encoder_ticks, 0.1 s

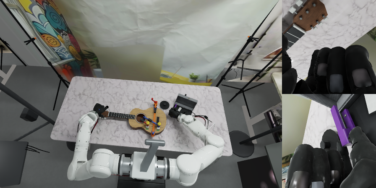R joints -34 -38 -8 -71 -110 9 -20, 546 -261 48, 50 -21 -84, -36 -93 2, 16, tips 23 -140 205, 32 -149 188, 12 -122 113, 25 -126 115, 25 -115 98. L joints 105 -49 -108 -110 69 -35 -30, 427 377 175, -1 -11 -99, 100 -6 0, 56, tips -30 132 197, -19 197 201, -9 130 109, -4 126 98, 9 126 85. Camera -80 13 1416, 50 3 -87, 7 -100 0
1660,1611,1960,1243,798,2145,1821,16,23,-140,205,32,-149,188,12,-122,113,25,-126,115,25,-115,98,3241,1486,822,793,2836,1653,1712,56,-30,132,197,-19,197,201,-9,130,109,-4,126,98,9,126,85

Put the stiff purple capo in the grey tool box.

1653,1600,1960,1263,798,2155,1817,0,23,-140,205,32,-149,188,12,-122,113,25,-126,115,25,-115,98,3241,1486,822,793,2836,1653,1712,59,-29,133,197,-19,197,201,-9,130,109,-4,126,98,9,126,85
